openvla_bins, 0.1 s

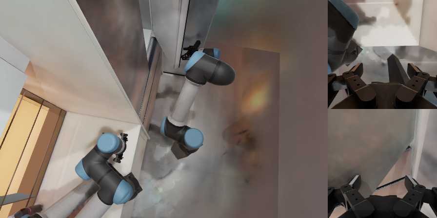R 139 -446 1429, -81 -21 55, 49 -76 42, 85. L -213 211 964, 0 29 96, 20 -94 29, 85. Camera 2083, 0 -29 -96

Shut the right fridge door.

116 133 126 128 129 130 255 128 128 128 128 128 128 255
